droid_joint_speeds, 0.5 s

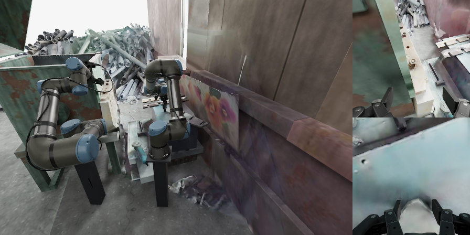R joints -74 -123 -95 -51 85 -73, 662 -256 17, 5 -6 -100, 100 -3 5, 58. L joints -69 -18 -134 -66 83 13, 259 198 406, 80 15 -59, 11 -99 -10, 87. Camera -829 -426 742, 88 3 -48, 4 -100 0

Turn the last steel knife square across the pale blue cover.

[-0.09, -0.05, 0.10, -0.04, 0.01, 0.07, 0.35, 0.00, 0.00, 0.00, 0.00, 0.00, 0.00, 0.00]
